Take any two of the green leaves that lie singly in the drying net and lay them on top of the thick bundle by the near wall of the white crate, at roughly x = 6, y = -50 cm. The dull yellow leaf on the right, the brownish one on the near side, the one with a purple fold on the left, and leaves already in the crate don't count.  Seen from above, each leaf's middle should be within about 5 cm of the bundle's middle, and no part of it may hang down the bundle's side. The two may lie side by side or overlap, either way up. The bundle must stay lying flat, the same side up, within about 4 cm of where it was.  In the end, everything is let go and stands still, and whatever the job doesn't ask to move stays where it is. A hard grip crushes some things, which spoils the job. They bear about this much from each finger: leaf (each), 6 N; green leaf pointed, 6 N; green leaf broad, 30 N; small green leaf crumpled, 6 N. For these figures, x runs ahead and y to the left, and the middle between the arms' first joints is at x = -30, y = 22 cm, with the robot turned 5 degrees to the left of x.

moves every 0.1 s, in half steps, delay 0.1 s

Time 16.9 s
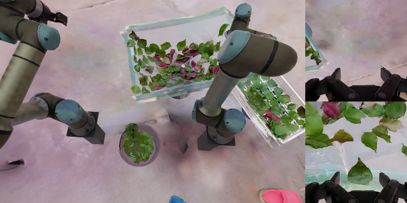C566 R643737458535592518472492596087 L387670431502588548400499506088

hold
hold
R499502498502500499462
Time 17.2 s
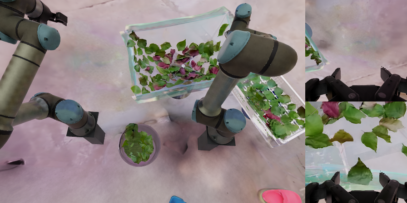C566 R643737458535592518472492596087 L387670431502588548400499506088

R499502498502500499462
R500500500502500499462
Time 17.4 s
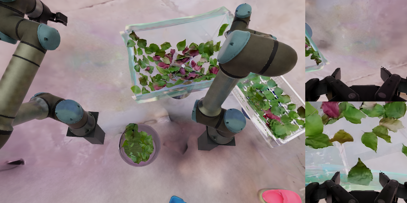C566 R643738458535592518472491596070 L387670431502588548400499506088

R501498502500500500479
R501498502500500500495
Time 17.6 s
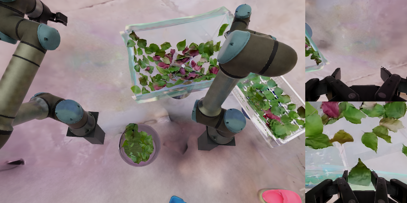C566 R643738458535592518472492596049 L387670431502588548400499506088

hold
hold
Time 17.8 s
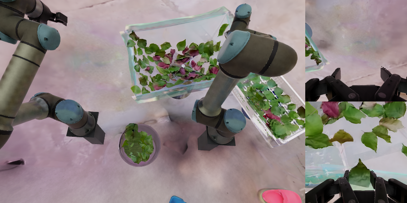C566 R643738458535592518472492596049 L387670431502588548400499506088

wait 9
R495488485
R488460451
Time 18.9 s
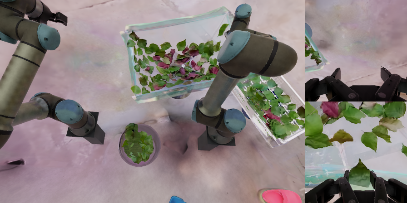C566 R643737458535592518472491596049 L387670431502588548400499506088

R477430406
R470418381
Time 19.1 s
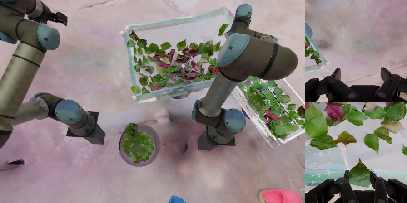C566 R641732451535592518472492596049 L387670431502588548400499506088

R469430382
R476454415
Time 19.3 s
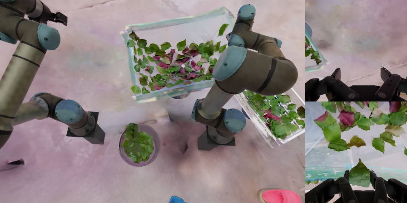C566 R638725439535592518472491596049 L387670431502588548400499506088

R488480458
R496496489
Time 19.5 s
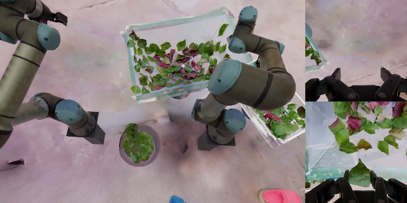C566 R636722434535592518472491596049 L387670431502588548400499506088

hold
hold
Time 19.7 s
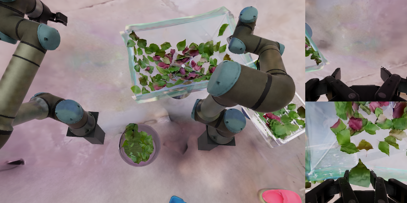C566 R636722434535592518472491596049 L387670431502588548400499506088

hold
R509498497496500501500
R532494487487498504500
R563484473475496508500
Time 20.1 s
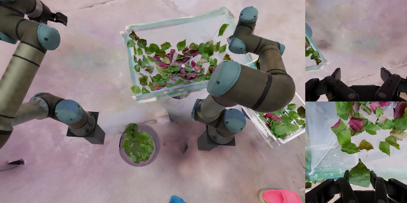C566 R638722433534593516472494596049 L387670431502588548400499506088

R585476457465492514500
R594468441462492519500
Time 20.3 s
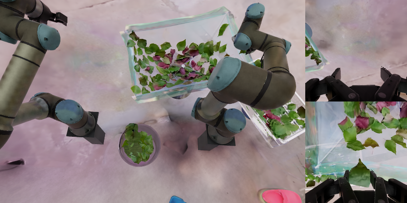C566 R645720429530595506470503595049 L387670431502588548400499506088

R591462431462490524500
R579460427468492525500
